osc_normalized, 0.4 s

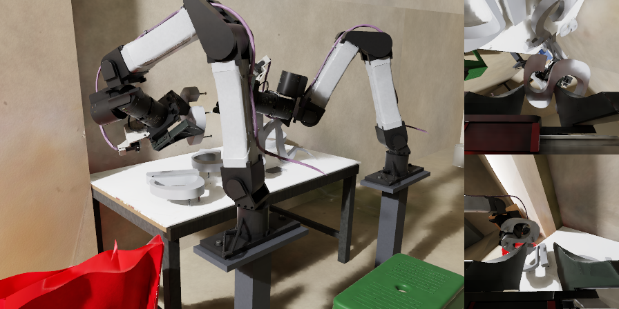R 311 110 211, 59 77 25, 79 -47 -39, 59. L 261 237 187, 16 -84 -52, 77 -22 60, 63. Camera -538 835 378, 71 -65 -26, -67 -74 0

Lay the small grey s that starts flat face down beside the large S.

[0.000, 0.000, 0.000, 0.000, 0.000, 0.000, -0.32, 0.016, -0.019, -0.010, 0.017, 0.001, -0.009, -0.06]
